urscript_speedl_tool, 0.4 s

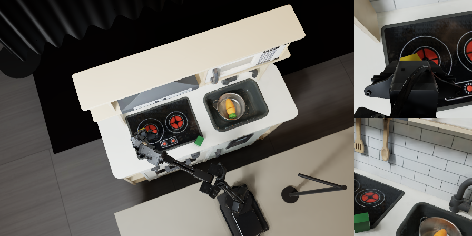R -132 1308 288, -8 86 51, 99 0 16, 38. Camera 1425, 0 97 26, 100 0 0

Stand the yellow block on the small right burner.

speedl(in_tool([0.000, -0.001, -0.001, 0.00, 0.00, 0.00]), a=5)
rq_move(255)
